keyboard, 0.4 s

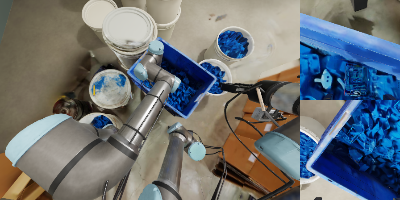R 366 381 122, 0 88 47, -100 -2 3, 87. L 22 666 240, -2 98 -20, -94 6 34, 65. Camera 1308, -1 99 13, 100 1 0

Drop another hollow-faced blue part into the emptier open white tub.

L> r1
